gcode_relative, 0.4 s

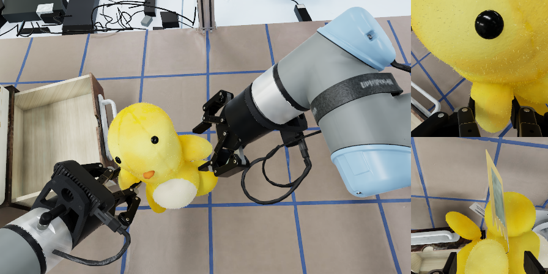R 363 4 322, -8 63 -77, -99 -12 1, 75. L 318 141 306, 62 -34 -71, -65 -73 -21, 39. Camera 175 -24 784, 42 3 -91, -2 -100 -5

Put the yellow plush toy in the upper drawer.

T1 G91 G1 X3.0 Y-42.7 Z32.4 A-0.1 B0.3 C-0.1 S87.8
T2 G91 G1 X2.0 Y3.4 Z0.5 A0.0 B0.0 C1.5 S0.4
